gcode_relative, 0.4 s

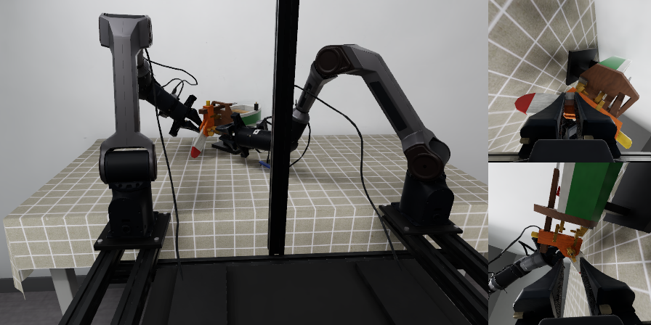R 375 118 100, 66 75 -4, 20 -22 -95, 26. L 430 190 101, 30 -69 -66, 56 -44 70, 15. Camera -560 126 375, 92 -8 -37, -8 -100 0

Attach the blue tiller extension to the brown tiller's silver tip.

T1 G91 G1 X-10.3 Y-10.9 Z9.4 A-4.6 B-1.0 C-0.2 S25.9
T2 G91 G1 X-6.5 Y-5.6 Z0.6 A-0.6 B-0.2 C6.5 S0.0
